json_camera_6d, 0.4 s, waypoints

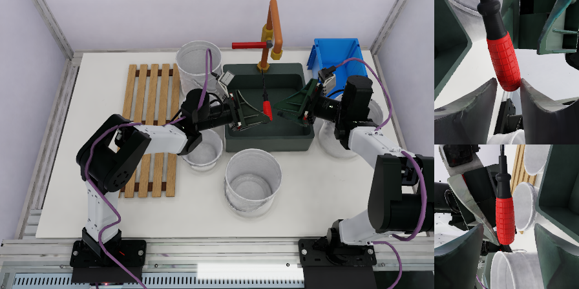R 174 -99 895, -84 -35 42, 34 28 90, 52. L 126 -73 896, 96 -25 14, 12 -8 -99, 22. Camera 943, -1 -48 -88
{"right": {"position": [0.174, -0.099, 0.895], "rotation": [0.432, -0.894, 0.118, 0.339, 0.282, 0.897], "gripper": 0.052}, "left": {"position": [0.126, -0.073, 0.896], "rotation": [-0.257, -0.965, 0.045, 0.124, -0.079, -0.989], "gripper": 0.022}}

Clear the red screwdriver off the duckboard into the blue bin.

{"right": {"position": [0.171, -0.084, 0.896], "rotation": [0.393, -0.907, 0.154, 0.326, 0.293, 0.899], "gripper": 0.053}, "left": {"position": [0.127, -0.062, 0.902], "rotation": [-0.242, -0.966, 0.092, 0.119, -0.124, -0.985], "gripper": 0.000}}
